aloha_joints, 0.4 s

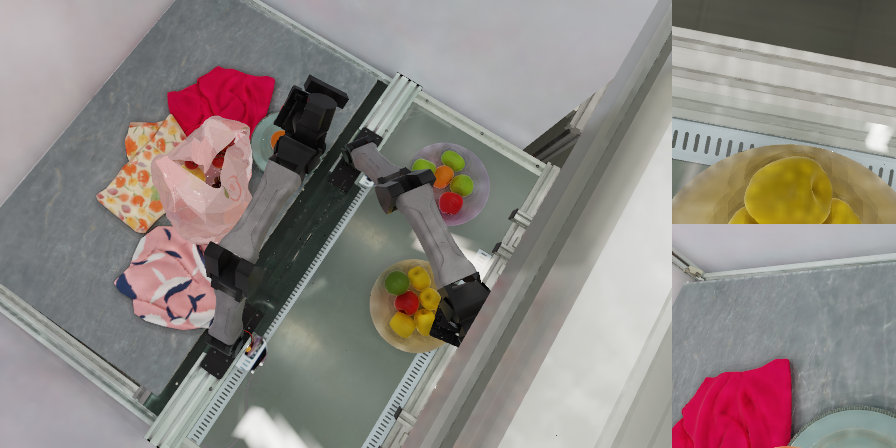R joints 95 127 125 -38 -34 15, -156 243 202, -61 59 -53, 78 33 -54, 51. L joints -34 133 140 -80 -14 -43, 402 51 141, 37 5 -93, 18 -98 2, 74. Camera 170 -58 1053, -10 16 -98, 84 55 0
[-0.591, 2.321, 2.437, -1.397, -0.247, -0.743, 1.00, 1.665, 2.218, 2.190, -0.658, -0.586, 0.254, 0.69]

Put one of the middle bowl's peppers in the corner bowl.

[-0.561, 2.366, 2.274, -1.196, -0.218, -0.735, 1.00, 1.665, 2.218, 2.190, -0.653, -0.585, 0.255, 0.60]
